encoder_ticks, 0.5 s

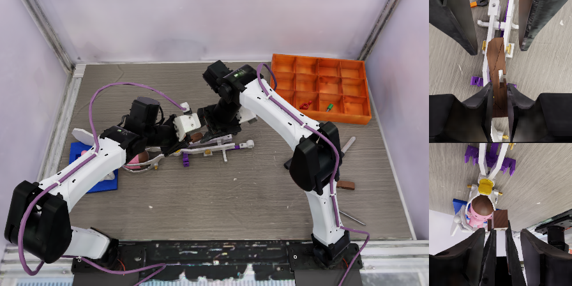R joints 37 121 116 -74 -14 106, 320 34 168, 1 32 -95, -92 -37 -13, 43. L joints -26 81 55 -19 29 38, 305 85 148, 35 -71 -62, -94 -31 -17, 16. Camera -162 -9 962, 49 1 -87, -1 -100 -2
2473,3420,3368,1209,1889,3254,43,1747,2966,2675,1831,2374,2484,16

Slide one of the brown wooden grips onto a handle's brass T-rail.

2484,3420,3343,1252,1903,3268,42,1747,2966,2675,1831,2374,2484,0
